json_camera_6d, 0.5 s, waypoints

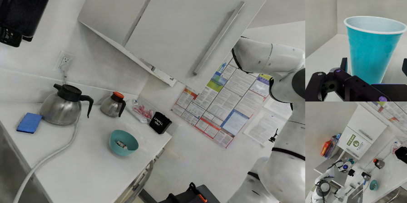R -54 -312 675, -91 -41 9, 16 -13 98, 89. Camera 431, 53 -83 -15
{"arm": {"position": [-0.054, -0.312, 0.675], "rotation": [0.389, -0.902, -0.185, 0.156, -0.134, 0.979], "gripper": 0.089}}

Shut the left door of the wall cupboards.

{"arm": {"position": [0.030, -0.258, 0.653], "rotation": [0.226, -0.921, -0.318, 0.129, -0.295, 0.947], "gripper": 0.089}}
